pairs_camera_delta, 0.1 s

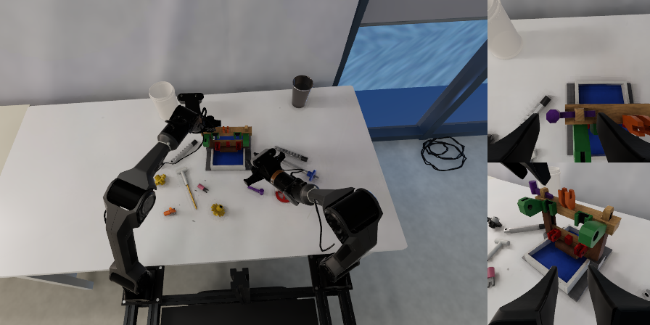R 31 -12 976, -56 -44 71, 78 -57 26, 31. L -155 -131 989, 2 -5 100, 100 -1 -2, 63. Camera 979, -3 -49 -87

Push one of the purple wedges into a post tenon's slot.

R: position x=+0 y=+0 z=+0 grip=-1 | L: position x=+0 y=-1 z=+3 rotation rx=+0.0 ry=-0.1 rz=-0.2 grip=+1
